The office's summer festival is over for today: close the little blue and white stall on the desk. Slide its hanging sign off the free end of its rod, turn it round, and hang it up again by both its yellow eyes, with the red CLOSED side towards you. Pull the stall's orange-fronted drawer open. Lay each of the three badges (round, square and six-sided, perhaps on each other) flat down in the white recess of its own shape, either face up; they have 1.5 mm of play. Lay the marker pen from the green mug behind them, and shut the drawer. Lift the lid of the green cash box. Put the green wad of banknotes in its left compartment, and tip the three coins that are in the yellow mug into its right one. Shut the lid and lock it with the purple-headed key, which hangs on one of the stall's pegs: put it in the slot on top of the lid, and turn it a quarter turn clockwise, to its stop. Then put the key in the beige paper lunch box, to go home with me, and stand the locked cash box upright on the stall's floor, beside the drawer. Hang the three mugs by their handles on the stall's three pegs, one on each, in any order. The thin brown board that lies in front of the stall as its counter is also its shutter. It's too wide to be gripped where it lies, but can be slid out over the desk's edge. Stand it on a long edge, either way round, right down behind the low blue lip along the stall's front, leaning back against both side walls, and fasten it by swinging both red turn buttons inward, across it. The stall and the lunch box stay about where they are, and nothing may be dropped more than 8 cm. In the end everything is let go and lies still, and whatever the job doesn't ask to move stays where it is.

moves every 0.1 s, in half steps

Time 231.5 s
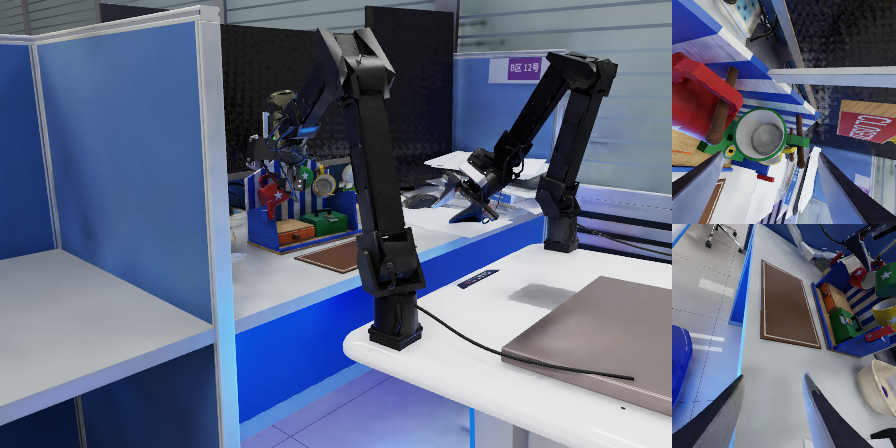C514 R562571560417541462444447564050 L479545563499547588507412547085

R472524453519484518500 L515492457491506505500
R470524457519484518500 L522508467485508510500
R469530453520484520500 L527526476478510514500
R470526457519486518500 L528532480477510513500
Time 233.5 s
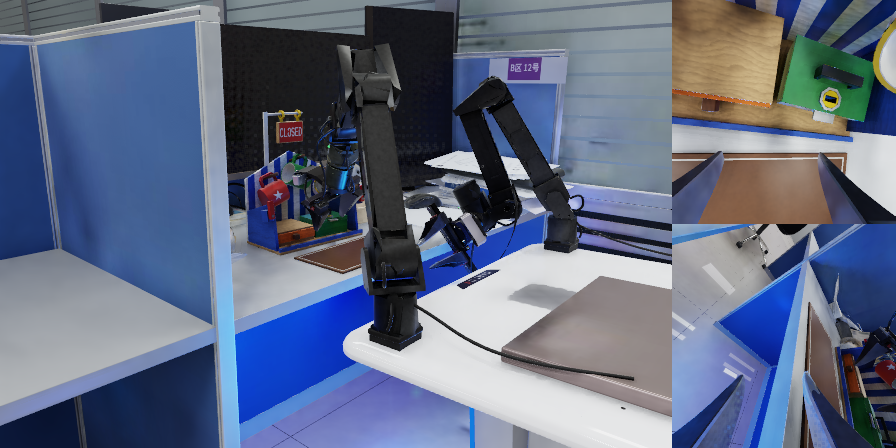C514 R548587533422531445449418526050 L497576552483592534564484576085

L499522493487504509500
L500522494487502509500
L502524493485504508500
L503522492485504508500
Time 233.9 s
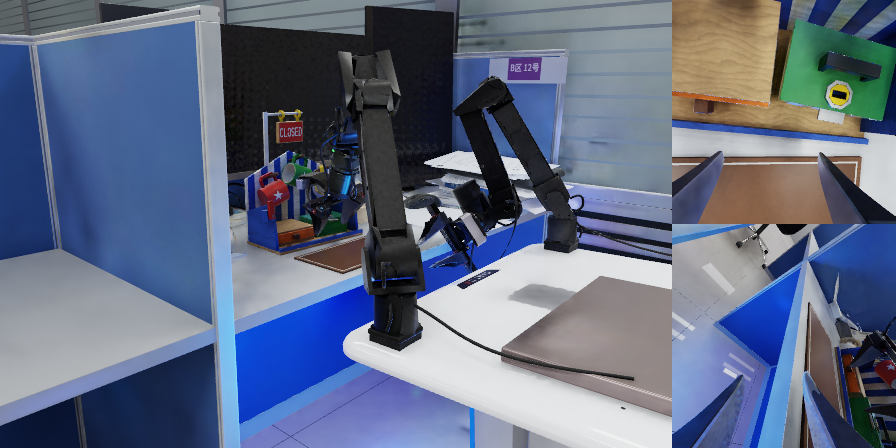C514 R548587533422531446449418526050 L497579552479593529566491574085

L499518493488502508500
L499520493488502508500
L500522492487502506500
L500514492491502505500
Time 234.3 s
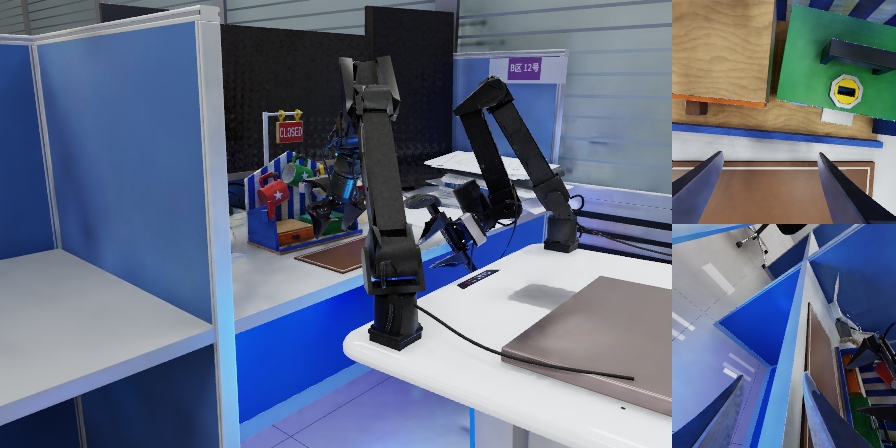C514 R548587533422531446449418526050 L497582553476594525568498573085

L500508492494500502500
L498504491
L498504491
L498504491
L496504493
L496504493
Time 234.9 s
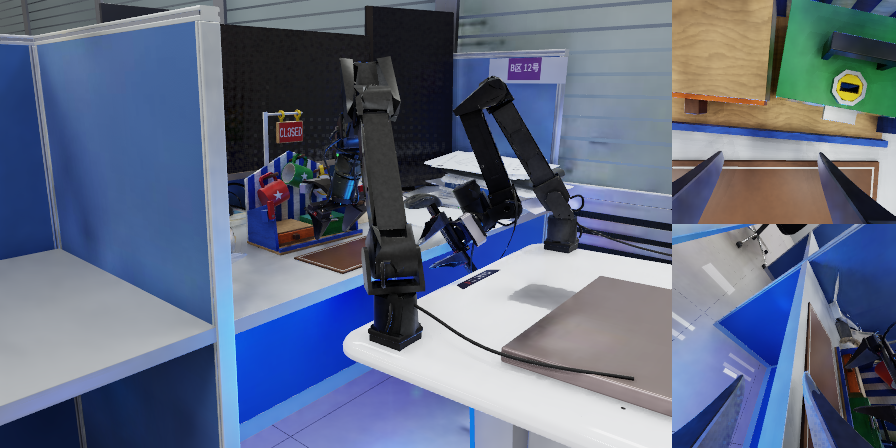C514 R548587533422531446449418526050 L497582552476594524568499573085

L499502496
L499502496
hold
hold
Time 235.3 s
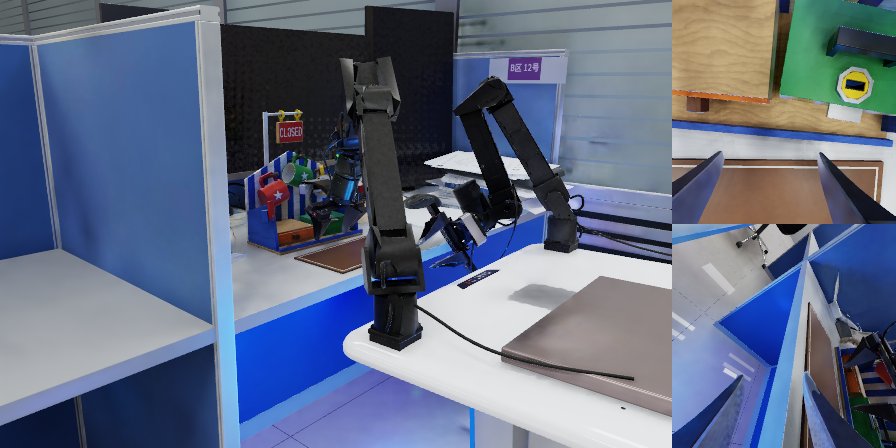C514 R548587533422531446449418526050 L497583551476594523568500573085

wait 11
L500508503
L499516501
L500522503
L500522503
L500516503
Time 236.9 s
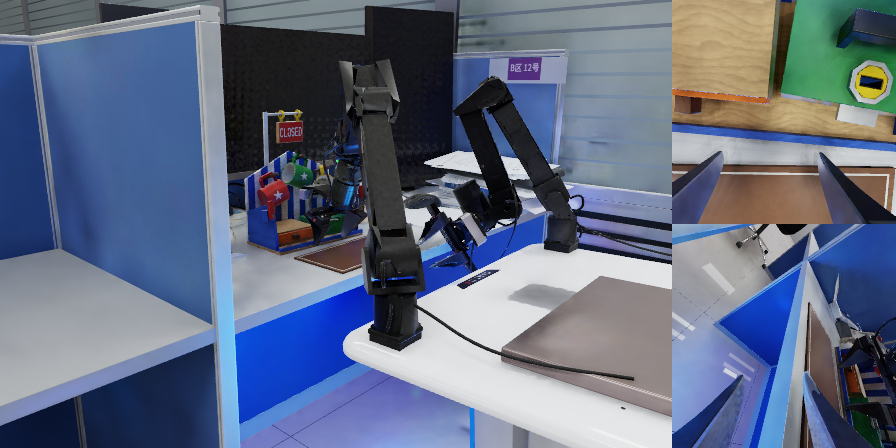C514 R548587533422531446449418526050 L497586551476594523568500573085

L500516503
L500518503
L501518501
L501512501
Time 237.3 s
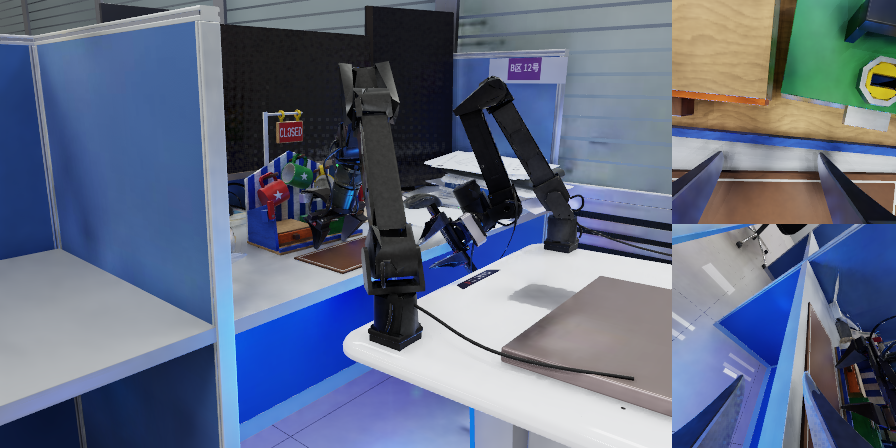C514 R548587533422531446449418526050 L497588551475594523568500573085

L501510501
L503510500
L503510500
L504510499
L504510499
L504508499
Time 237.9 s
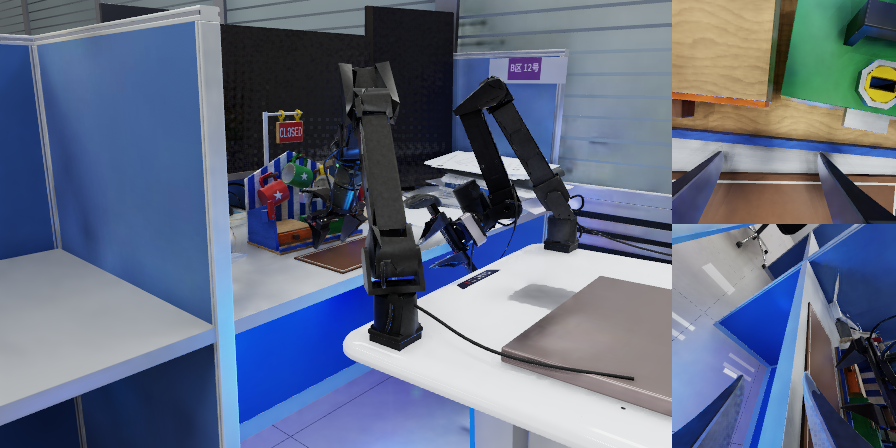C514 R548587533422531446449418526050 L496588552474594524568500574085

L504508499
L503508497
L503508497
L504508499
L504508499
L503508497
L503504497
L504500496497500497500
L509500492493500493500
L512502489488502489500
L516502485487502488500
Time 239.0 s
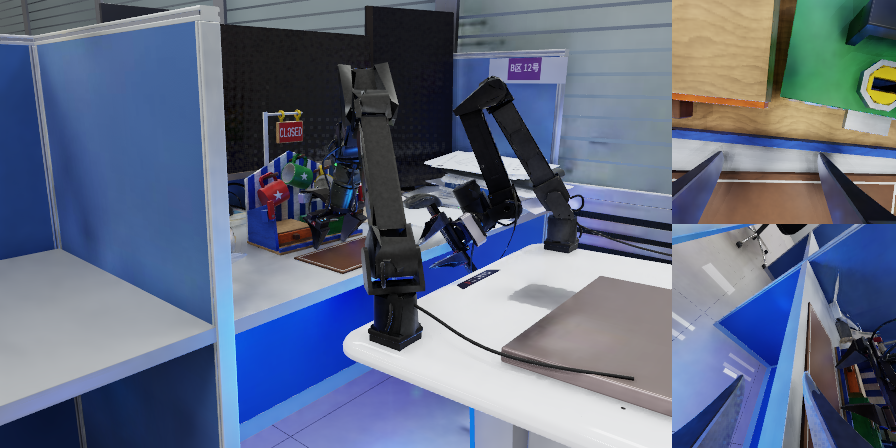C514 R548587533422531446449418526050 L497588552477595521568500574085

L518502481485502486500
L520502477483500483500
L520502474480498480500
L526504469477498477500
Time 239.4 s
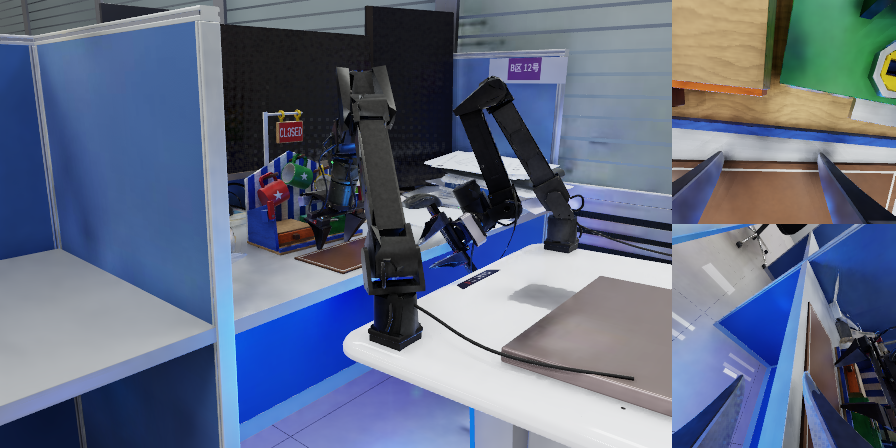C514 R548587533422531446449418526050 L499588549485598513568500574085

L528504465475498474500
L532504461477496475500
L534504457480496478500
L535502458485496484500
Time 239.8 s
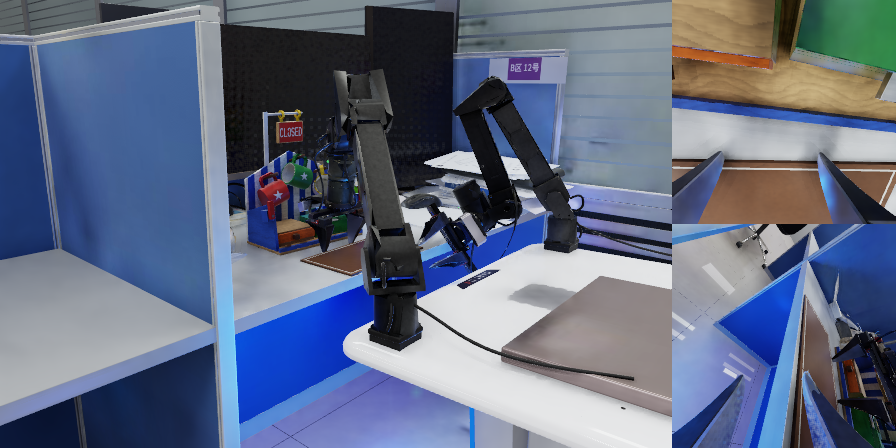C514 R548587533422531446449418526050 L502587546495600504566500575085

L539502457489496488500
L532502466492496491500
L530502473493498493500
L528502475495498494500
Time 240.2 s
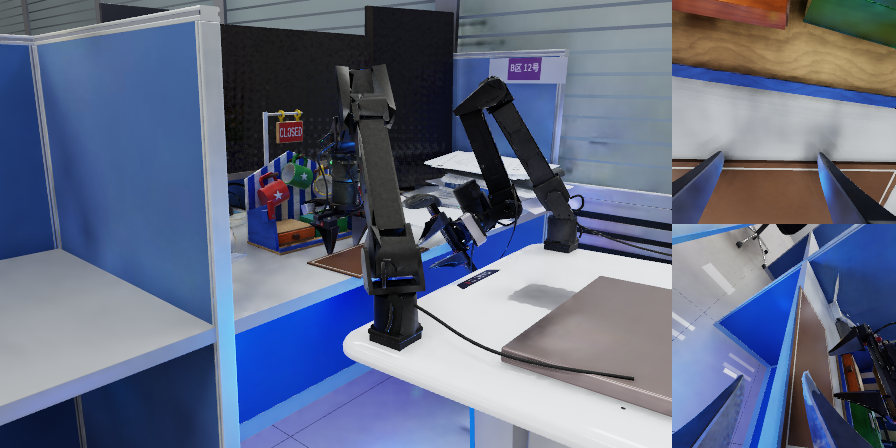C514 R548587533422531446449418526050 L505587542497600502564500576085

L531502472493498493500
L525502477493498493500
L524502479495500494500
L525502477495500494500
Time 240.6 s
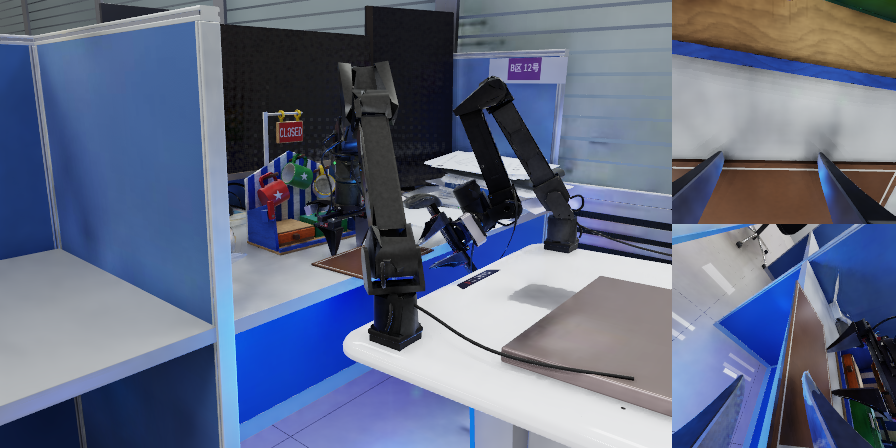C514 R548587533422531446449418526050 L507587540497600502564500577085

L528502475495500494500
L528502478495500494500
L525502480493500493500
L522502483493502493500
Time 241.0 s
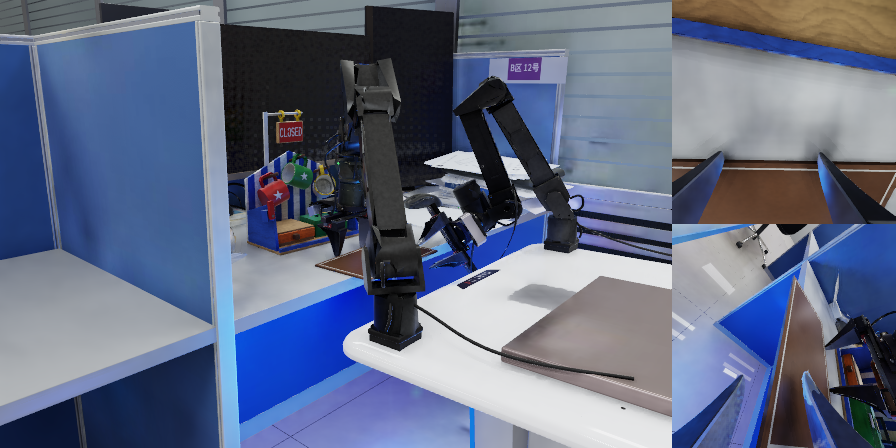C514 R548587533422531446449418526050 L508587538497600502563500577085

L521502484493502493500
L519502486493502493500
L519502486495502494500
L519502486495502494500
L515502487495500494500
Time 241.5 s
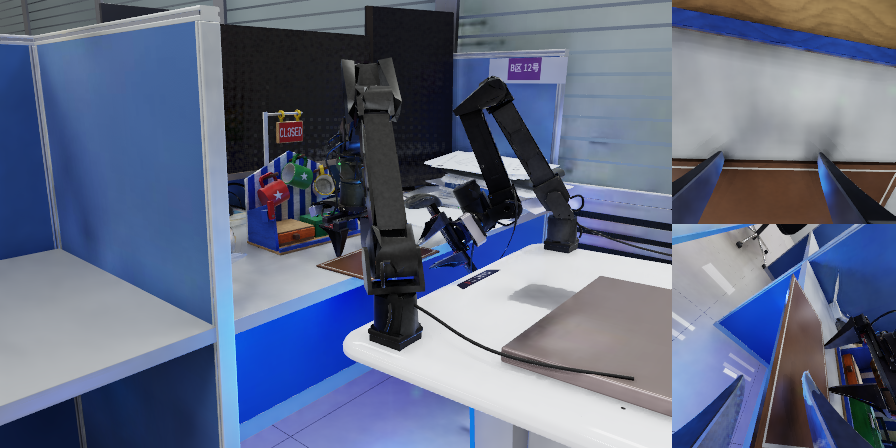C514 R548587533422531446449418526050 L509587537498600502564500577085

L512502489495500494500
L510502491496500496500
L504500496
hold
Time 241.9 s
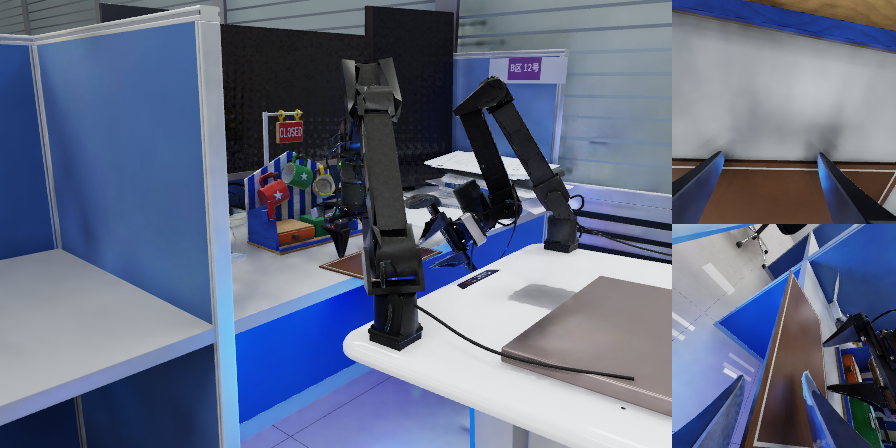C514 R548587533422531446449418526050 L511587536500600500564500577085

hold
R500500500500500500460 L489480502500500500460
R500500500500498500460 L474456507500500500460
R500500500500498500463 L450452491503500503460
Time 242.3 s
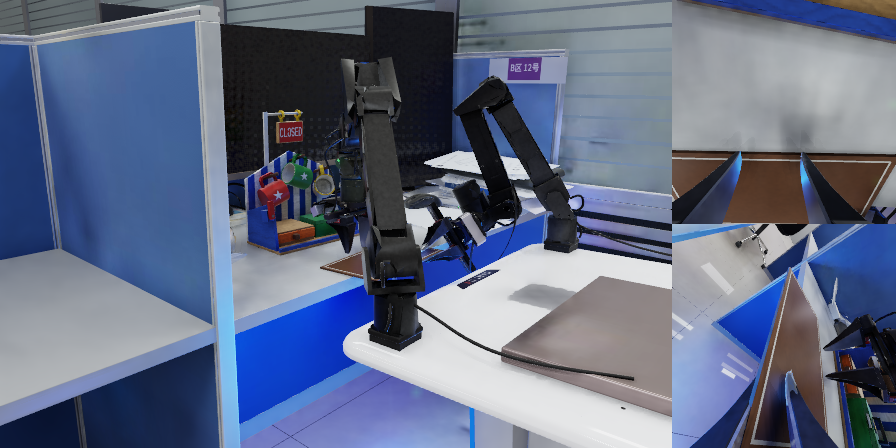C514 R547586533422530445451416524020 L511584535503600497563500577047

R503502500499500499480 L432456475505500506460
R506510500498502494482 L424462460505500509460
R506510500496502493483 L443468481508502509475
R506510500496502493483 L446468481508504509494
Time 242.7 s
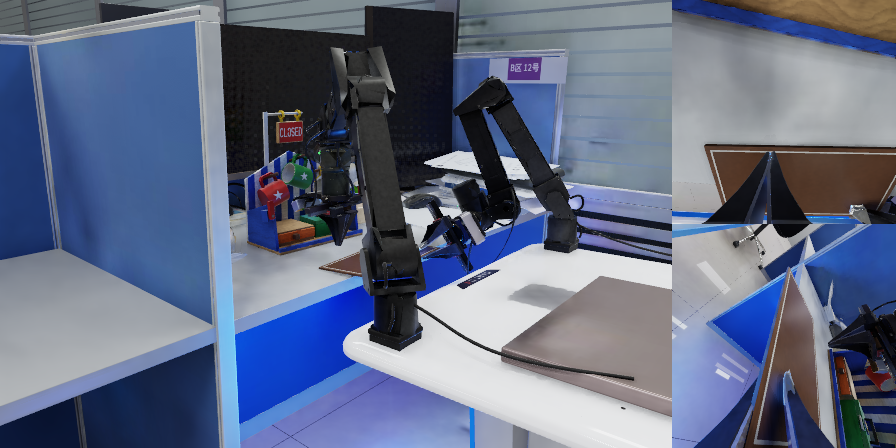C514 R547586533421528445453415524018 L502580527504600496563501578000

R504510499496502493490 L438466472508504509500
R504508499498502494490 L424460463509502510500
R504508499498500494490 L440468478509502510500
R504508499498500494490 L442472480517508517500
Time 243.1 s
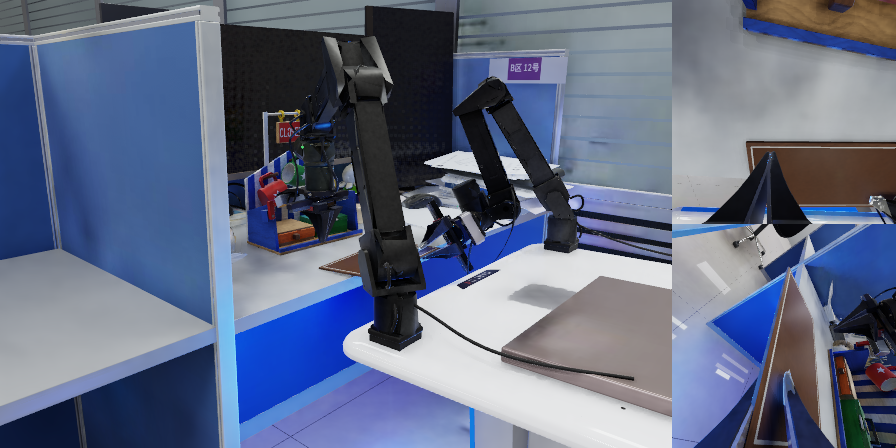C514 R547586533421528445453415524018 L494576520504600498564499577000

R504508499498500494490 L434470473528516523500
R504508499498500494490 L436468485527512521500
R504506499498500494490 L443472499530514524500
R504506499 L451478498534518526500
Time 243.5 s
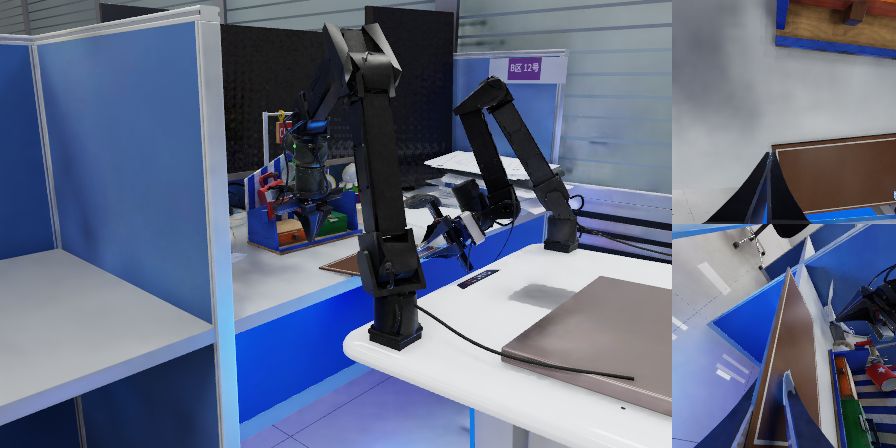C514 R547586533422528445452415524018 L487575514497599511570494571000

R505484503503504495490 L448474498541520531500
R505462506506508495490 L446472505544520531500
R499448511504512504490 L451472508544522531500
R485440516502514517490 L454470509544522531500
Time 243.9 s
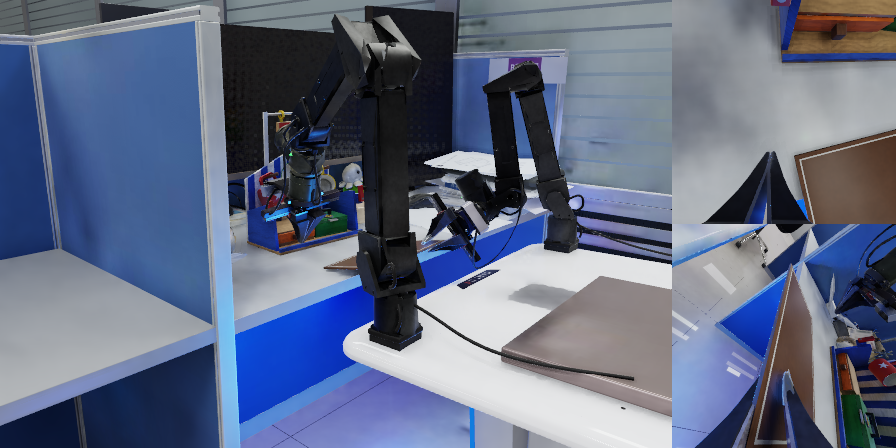C514 R550581533422533447448420528016 L482574510489594533579488560000

R475430523499512525490 L451468508542520532500
R466422525497510530485 L451468508542520532500
R463416525493506522487 L453466507542520532500
R465414523491504511490 L453466507543520534500
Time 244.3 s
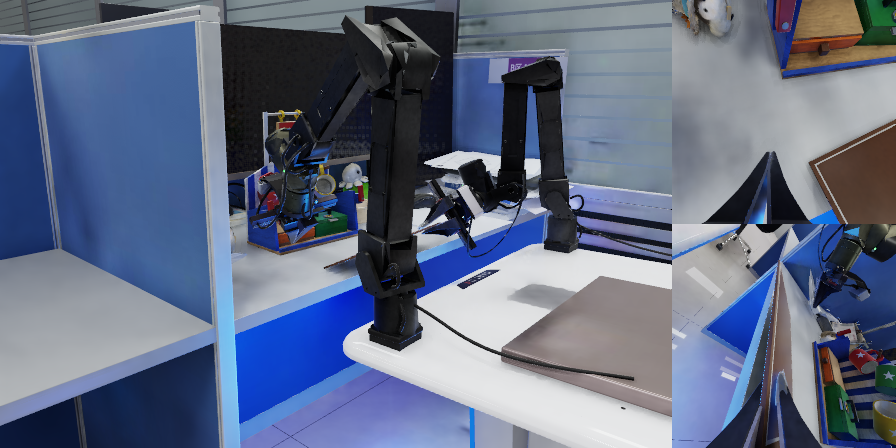C514 R546572536417526450452421538007 L478574508485583554587485546000

R469420522486500496493 L453464507545520532500
R472422520484498488495 L453462504543520534500
R471424518482496486500 L453458504543520534500
R469422519482496486500 L454458503543520534500
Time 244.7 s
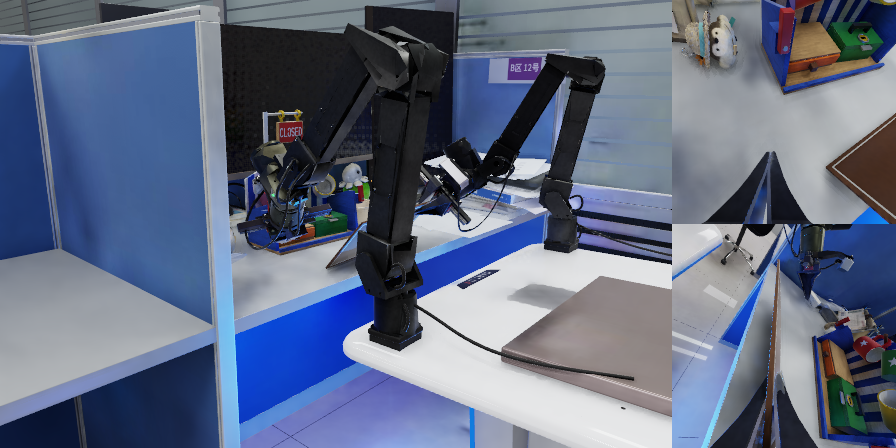C514 R542563540421533448440438551004 L473573506485566574594486532000

R460430527482496489497 L456460502543520534500
R448432535482498492497 L457462500542520535500
R436438546483500496497 L458460498542518535500
R429440552485502498497 L458460495542518535500
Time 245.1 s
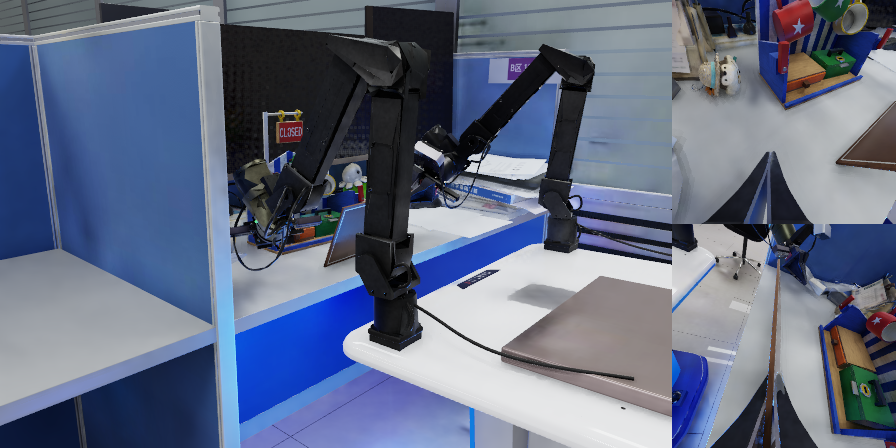C514 R535559546428540444431464563004 L469571505488546588598491518000

R426442555484500500497 L467464499528512529500
R424442556484500500497 L476466506516504524500
R426442555484500500497 L481472506507500517500
R425440554486500502497 L480478504505498514500
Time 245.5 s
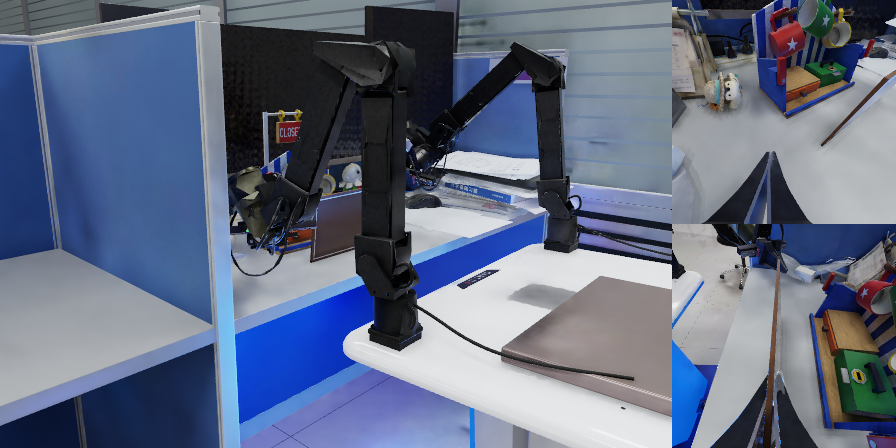C514 R525556556432544441431490572004 L467570505490538592599495513000

R446444535495496512497 L481480503505496512500
R450444531495496515497 L479480503505496512500
R447442534495496515497 L483484502504496510500
R443442538495496515497 L487490501501496507500
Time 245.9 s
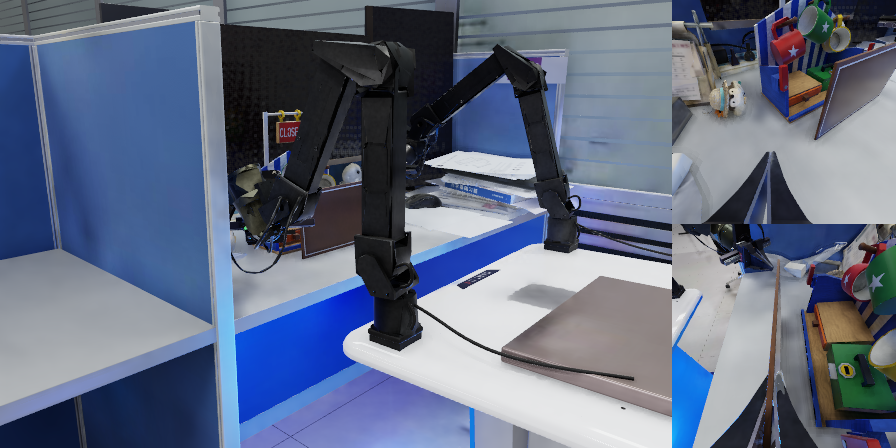C514 R518555562436545438433507574004 L466568505488536593599498513000

R457446524501494523497 L492496500
R463446519503494524497 L494498500
R459444520503494524497
R459444523504494526497
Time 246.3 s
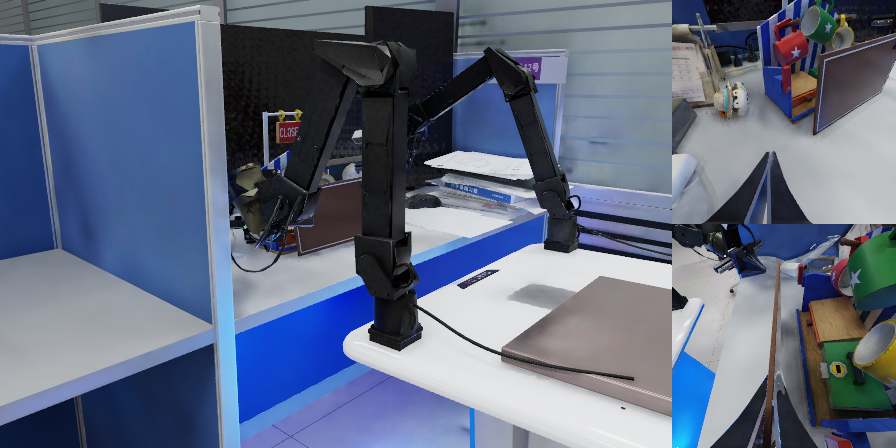C514 R515554565438546437435516575004 L465567505487536593599500514000

R463448519504494526497
R465448518504494529497
R462446518505494530497
R463446519505494530497
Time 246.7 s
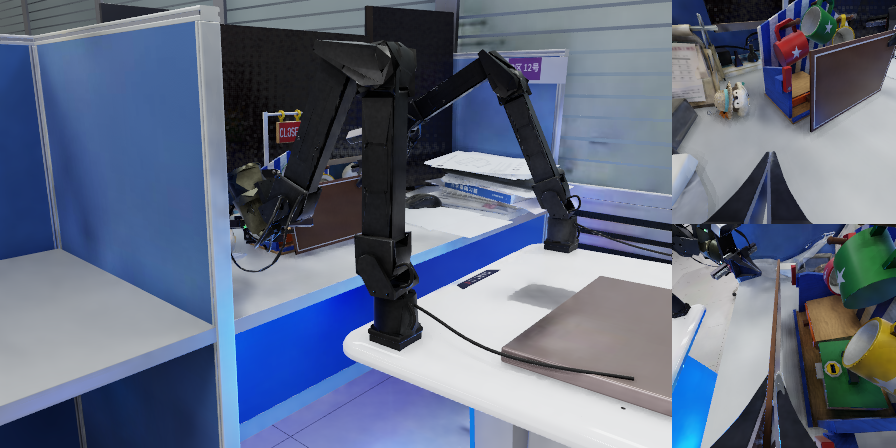C514 R512554567439546436437522575004 L465567505487536593599500514000

R465446518507494529497
R469448514508494530497
R472450511509492532497
R474450510511492533497
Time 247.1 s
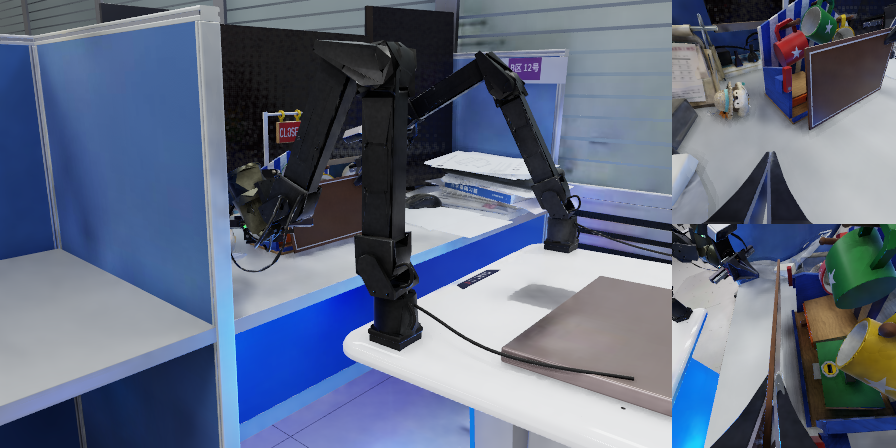C514 R511553568440546435439525575004 L465567505487536593599500514000

R475450508512492535497
R475450508513492536497
R474450510513492536497
R475456508512494532497
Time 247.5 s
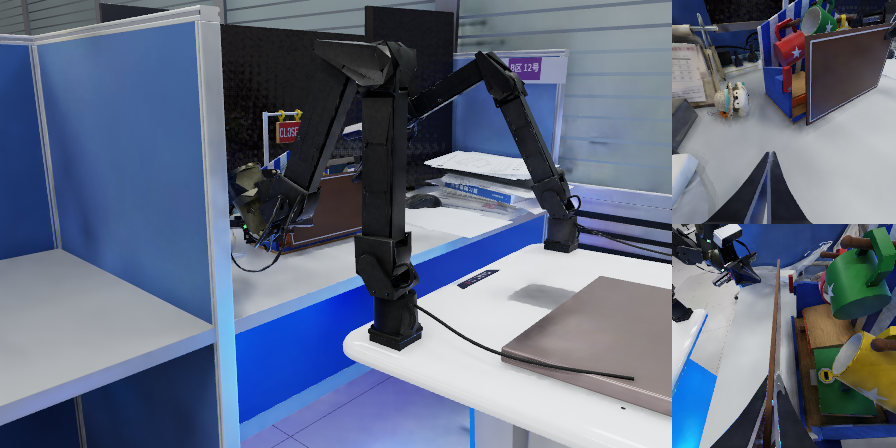C514 R510550569438543434436520574004 L465567505487536593599500514000

R483468507510496523497
R488482505508498515497
R494492502504500507497
R497496503
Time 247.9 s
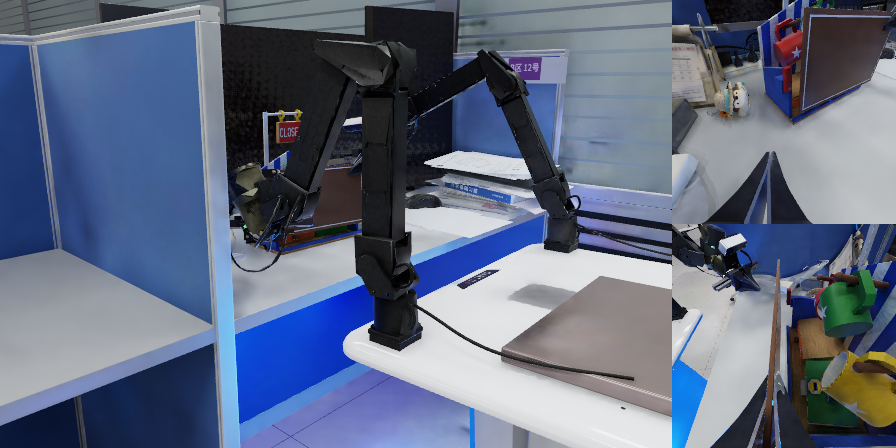C514 R508547569435540435433512574004 L465567505487536593599500514000

hold
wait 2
R499506501501500499497
R494510502504500496497
R491514505506500495497
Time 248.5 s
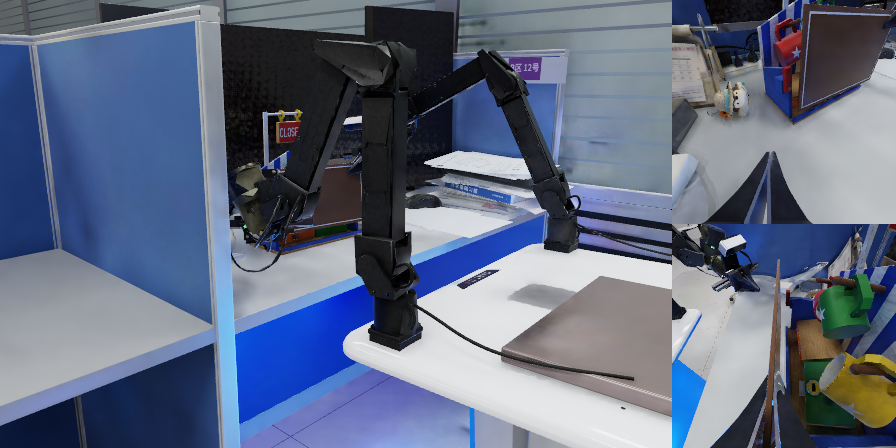C514 R508547570435540435433511574004 L465567505487536593599500514000

R490520509505500493497
R489522512505500493497
R489518512
R494514508
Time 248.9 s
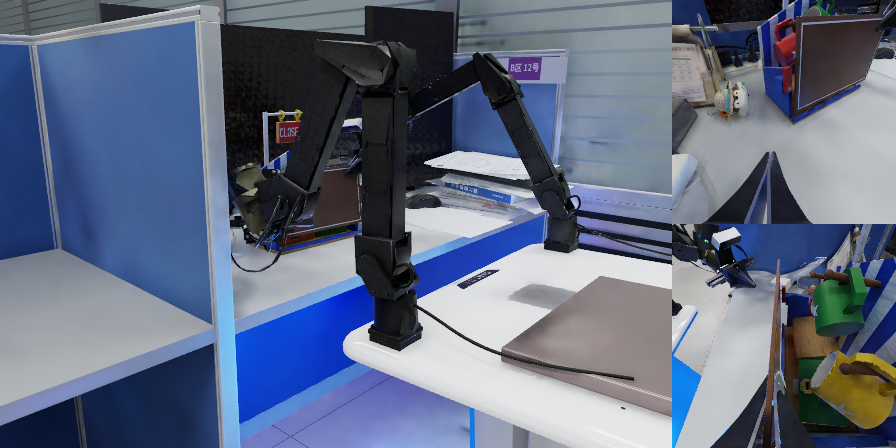C514 R506549571436542436433511573004 L465567505487536593599500514000

R492514509
R491514511
R492514509
R494514511
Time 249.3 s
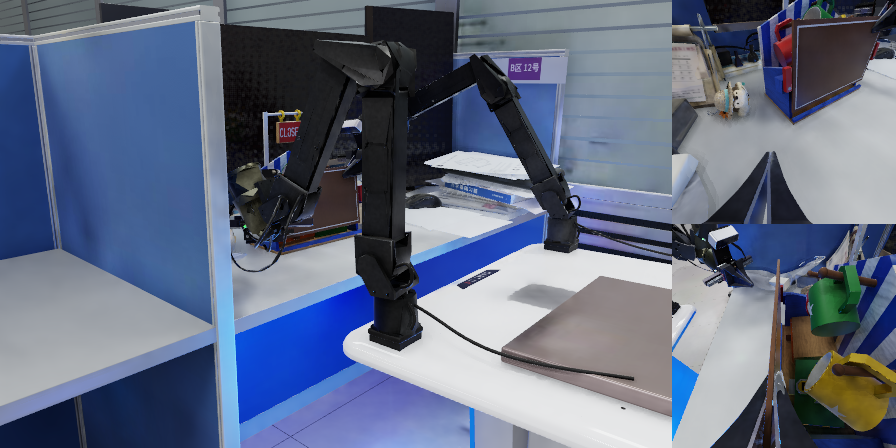C514 R504549572436542435433510573004 L465567505487536593599500514000

R491514514
R494512511
R497512505
R500510503
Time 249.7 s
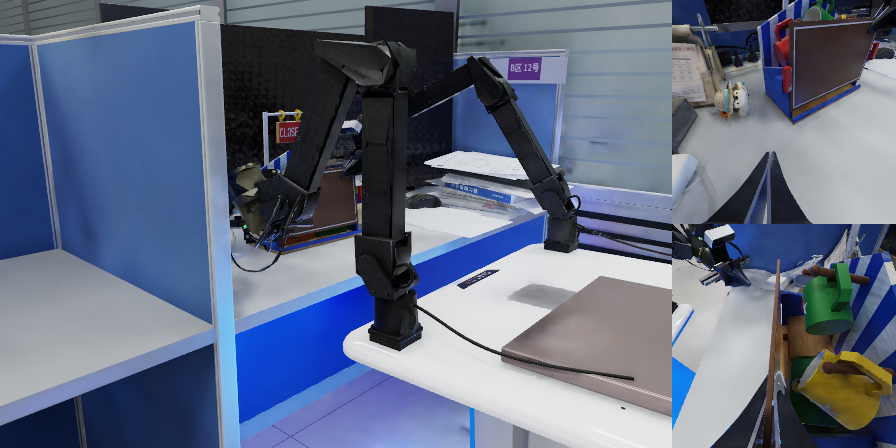C514 R504550574436542436433511573004 L465567505487536593599500514000

R500510503
R500508503
R500510503
R500508503
R499504501
hold
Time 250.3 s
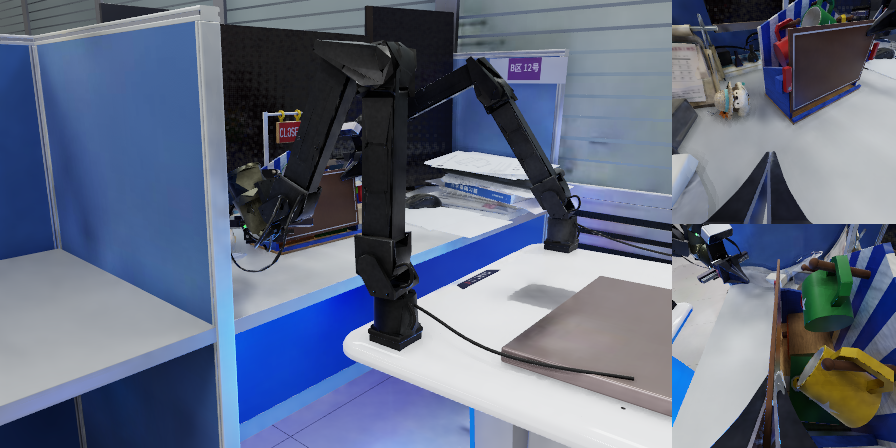C514 R504551574437543436433511574004 L465567505487536593599500514000

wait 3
R500504500
R500508500
R500512500
R501512499
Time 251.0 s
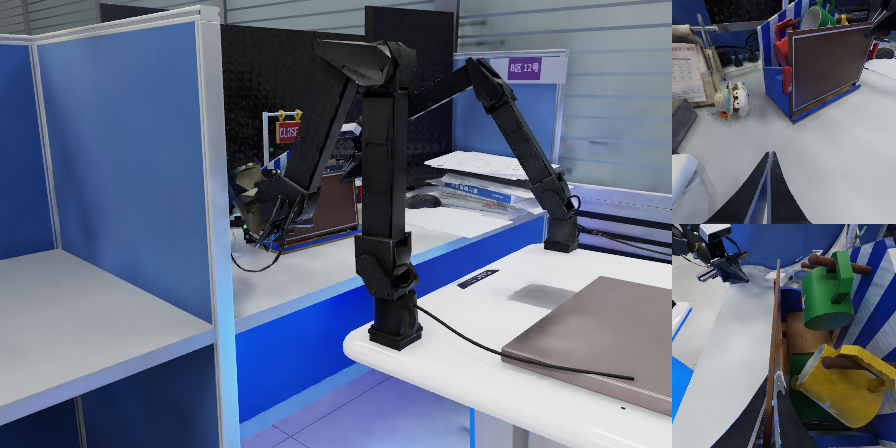C514 R504552574437544436433511574004 L465567505487536593599500514000

R501514499
R499512499
R499512499
R500512500499500499497
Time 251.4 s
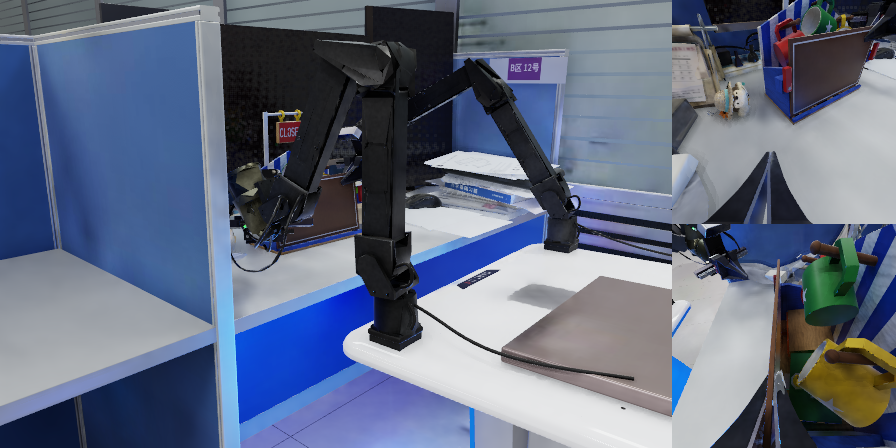C514 R504554574437544436433511574004 L465567505487536593599500514000

R500510500
R500504500
hold
hold
R500500500500500500519 L501492528501486499500
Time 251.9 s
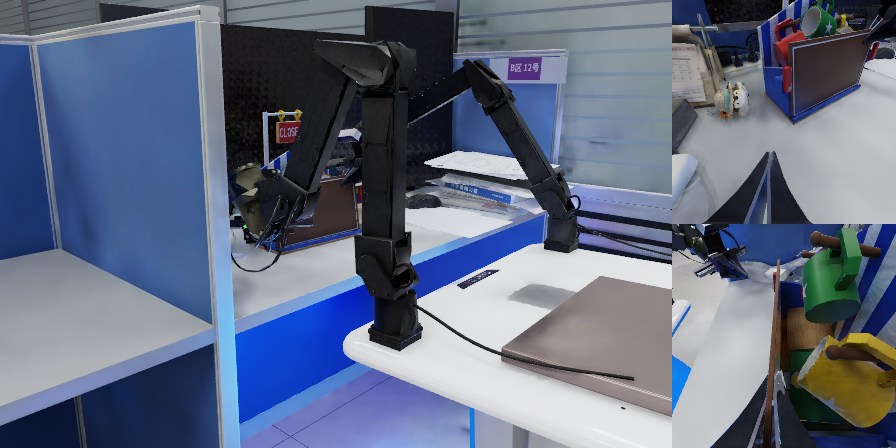C514 R504555574437544436433512574006 L465567506486536592599500515000

R500500500500500500519 L502484557501472499500
R500500500500500500514 L500484551503474500500
L493484549501470499500
L492480560503464497500
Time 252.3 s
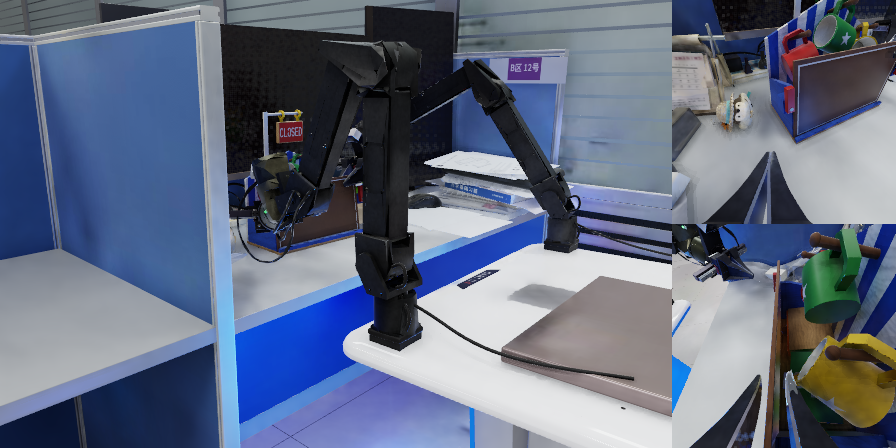C514 R504555574437544436433512574021 L466564517471536589595502530000

L496486549503470497500
R512488511 L493488546503468497500
R523474523 L492486558501464499500
R523476523 L497486548501472499500
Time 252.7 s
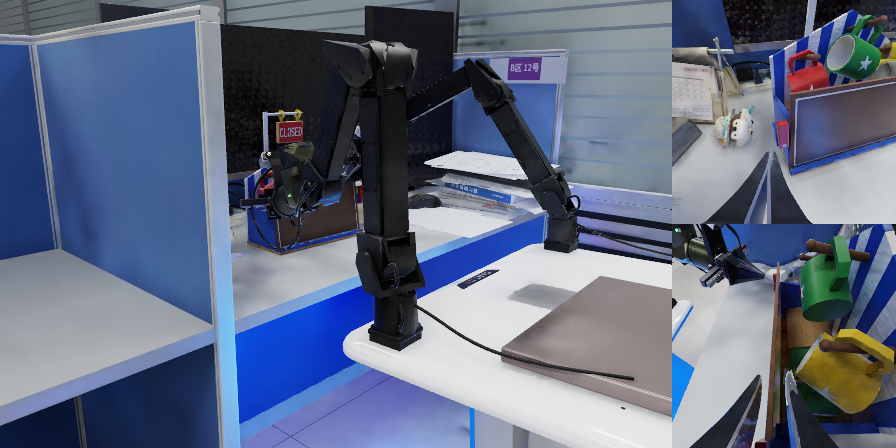C514 R506553576437544436434513574021 L466561528456534583589502546000

R526472523 L493498517500482497500
R531466526 L493506498499492496500
R533458522503510503500 L497506497
R533460519503524503500
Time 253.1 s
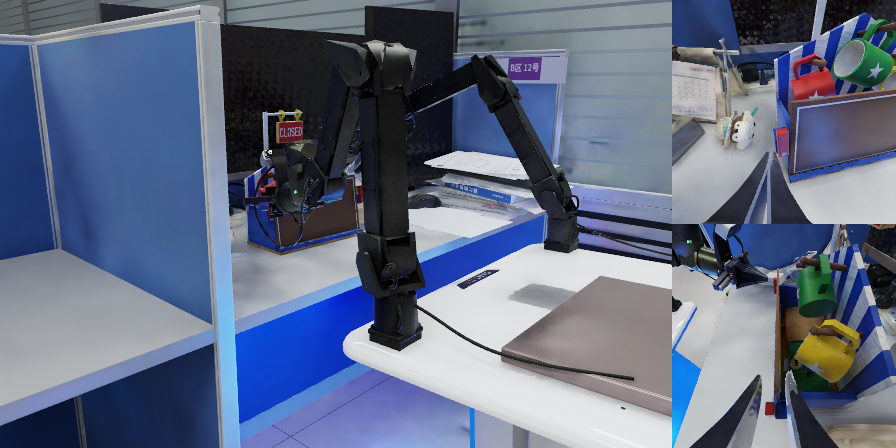C514 R511547581434543438437512576021 L466561529452535581586501551000

R519474510504536504500
R507490507507542505500
R501504510507546505500
R501506510507548505500
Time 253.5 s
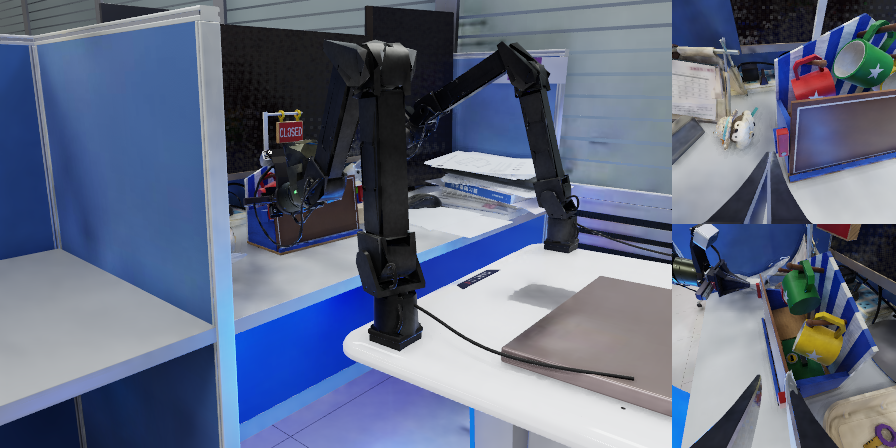C514 R515546580421543457456508589021 L466561529452535581586501551000

R501508510505548506500
R501510513505548506500
R501510513505550506500
R503510513507550507500
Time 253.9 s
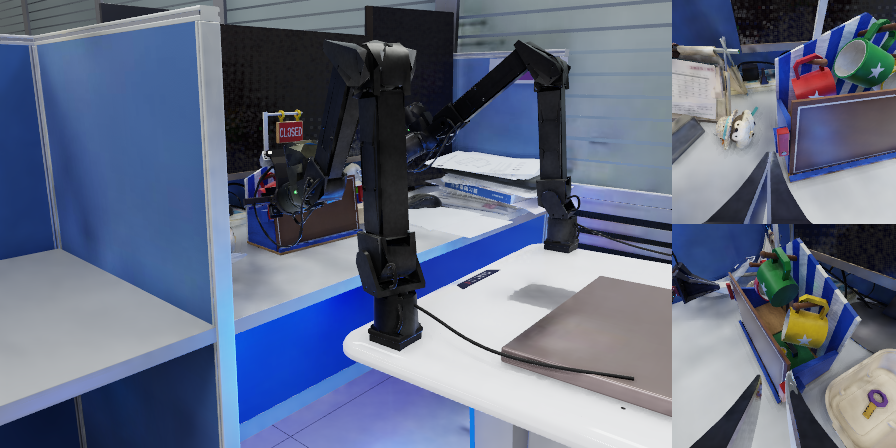C514 R517549579412543481482506598021 L466561529452535580586501551000

R503508513507550507500
R505508514507550507500
R506510513507550507500
R508510515505550509500
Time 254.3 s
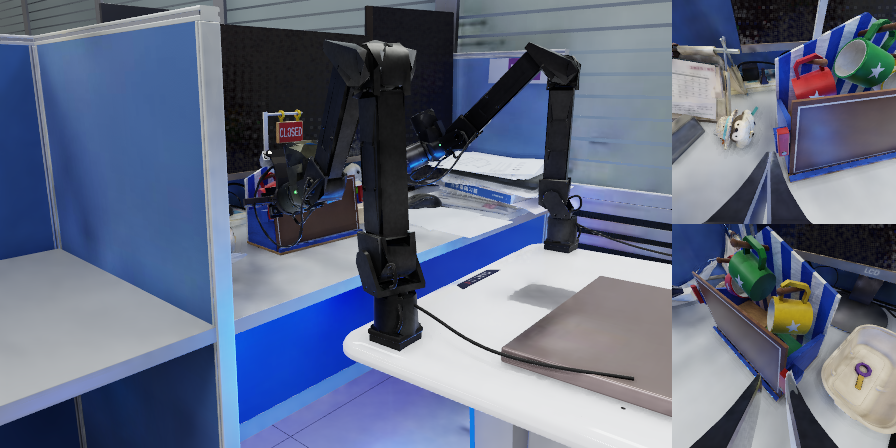C514 R518553578410542507509502600021 L466561528452535580586501551000

R510508515506550510500
R512506516506552510500
R510506515505550509500
R509504516505544509500
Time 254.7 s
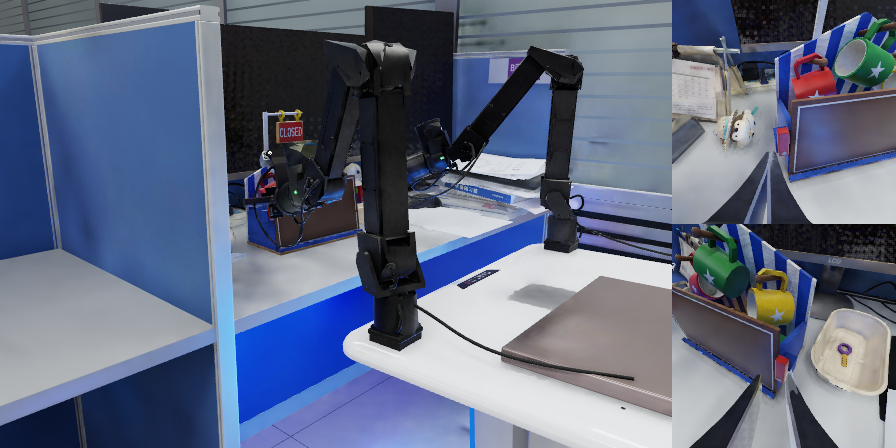C514 R519557577414539532534499594021 L466561528452535580586501551000

R509504516505538506500
R512506513505534506500
R513506512504534507500
R513508512504536507500
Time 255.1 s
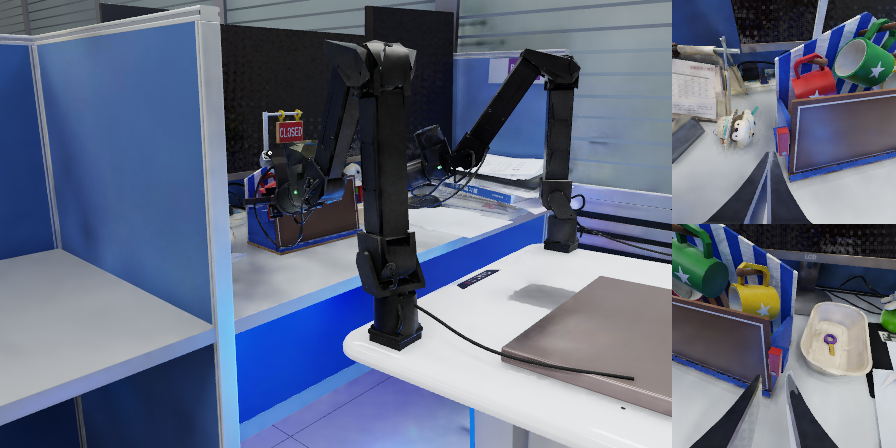C514 R520559577419537545548498588021 L466561528452535580586501551000

R512502513502528506500
R509498513503518503500
R506494513503510503500
R504496510503508503500
